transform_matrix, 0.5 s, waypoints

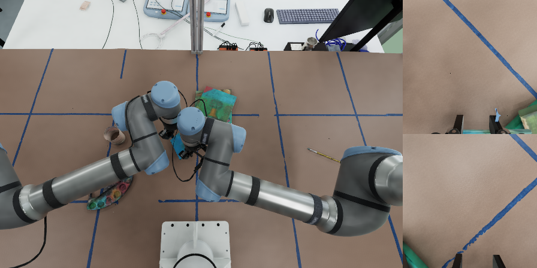R 399 6 61, -1 -2 -100, -71 71 -1, 45. L 481 88 66, 1 1 -100, 72 -70 0, 43. Camera 194 -4 829, 34 -2 -94, -1 -100 2
right matrix: -0.707 -0.708 -0.008 0.399 -0.707 0.707 -0.017 0.006 0.017 -0.006 -1.000 0.061; gripper: 0.045
left matrix: 0.697 0.717 0.013 0.481 0.717 -0.697 0.012 0.088 0.018 0.001 -1.000 0.066; gripper: 0.043

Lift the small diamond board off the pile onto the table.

right matrix: -0.774 -0.633 0.000 0.372 -0.633 0.774 -0.003 0.039 0.002 -0.003 -1.000 0.067; gripper: 0.046
left matrix: 0.775 0.632 0.005 0.452 0.632 -0.775 0.001 0.103 0.005 0.003 -1.000 0.066
